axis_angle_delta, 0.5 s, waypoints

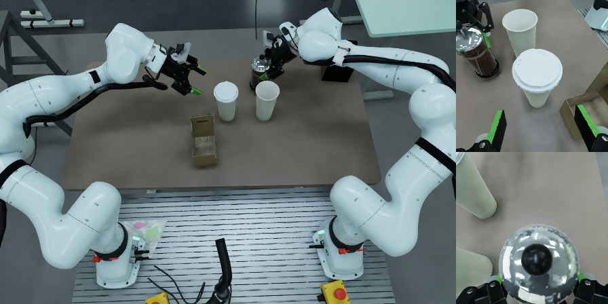R 621 -149 110, -2 66 -75, 100 3 -1, 73. L 503 76 191, -16 -79 -59, -98 20 0, 89. Camera -222 -8 1124, 43 0 -90, -3 -100 -1

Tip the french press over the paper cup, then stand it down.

right position: -5.8 -9.3 1.2; rotation: -0.08 -0.21 0.97 2.8; gripper: 3.2
left position: 0.0 0.0 0.0; gripper: 8.9
